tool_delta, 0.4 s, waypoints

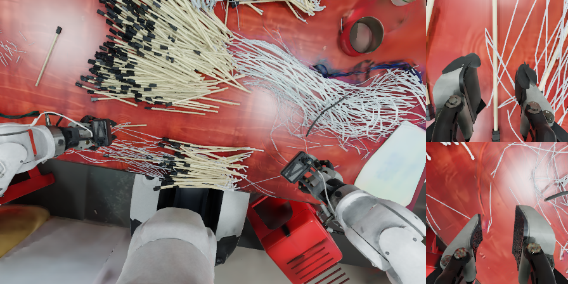R 239 570 -185, -26 94 22, 65 0 76, 29. L -312 671 -107, 51 86 3, 5 0 -100, 30. Camera 722, 0 98 -21, 100 0 0

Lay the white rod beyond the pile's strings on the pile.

R500500500500500500501 L492500504500499500499
